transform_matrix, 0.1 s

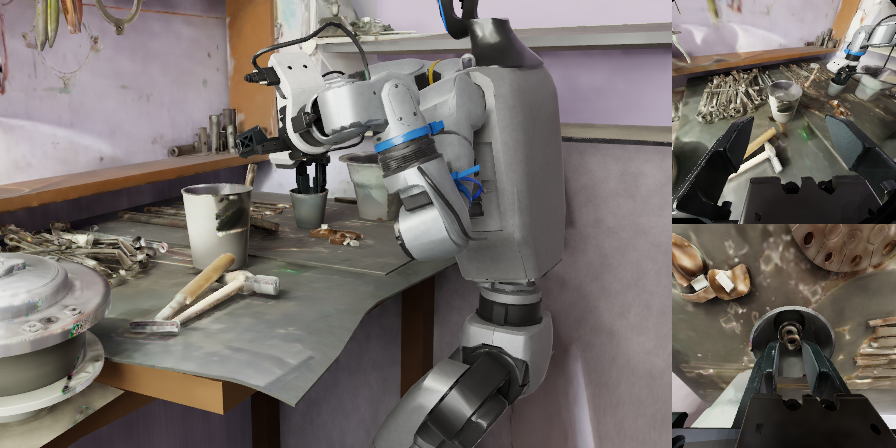R 365 -96 53, -1 0 -100, 100 -2 -1, 24. L 166 269 191, 88 -39 -27, -39 -92 7, 82. Camera -367 951 272, 53 -82 -21, -84 -54 -1
right matrix: 0.016 1.000 -0.009 0.365 1.000 -0.016 -0.003 -0.096 -0.003 -0.009 -1.000 0.053; gripper: 0.024
left matrix: 0.278 -0.389 0.878 0.166 -0.048 -0.919 -0.392 0.269 0.960 0.067 -0.274 0.191; gripper: 0.082

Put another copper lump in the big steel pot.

right matrix: 0.016 1.000 -0.011 0.362 1.000 -0.016 0.000 -0.092 0.000 -0.011 -1.000 0.092
left matrix: 0.277 -0.389 0.878 0.166 -0.049 -0.919 -0.392 0.269 0.960 0.066 -0.274 0.191
